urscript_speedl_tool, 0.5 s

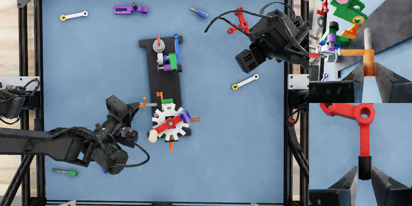R 304 635 175, -7 93 36, 80 -17 58, 16. L -78 620 -25, 61 56 56, -8 75 -66, 14. Camera 697, -3 100 -2, 100 3 0

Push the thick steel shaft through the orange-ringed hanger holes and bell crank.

speedl(in_tool([0.000, 0.000, 0.000, 0.00, 0.00, 0.00]), a=5) # right
rq_move(255) # right
speedl(in_tool([0.003, -0.006, -0.003, 0.09, 0.04, -0.19]), a=5) # left
rq_move(255) # left
